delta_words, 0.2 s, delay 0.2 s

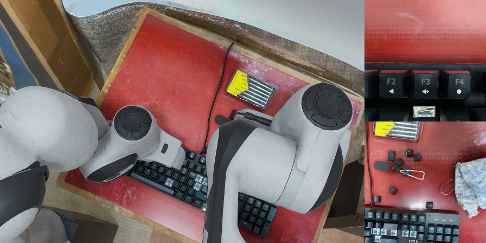R 185 863 165, -2 100 0, 94 2 -34, 78. L -91 1113 204, 1 100 0, 92 -1 -39, 14. Camera 1166, 0 97 24, 100 0 0

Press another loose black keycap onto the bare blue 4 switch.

L right 2 down 7 away 2 tipaway 0 close 3
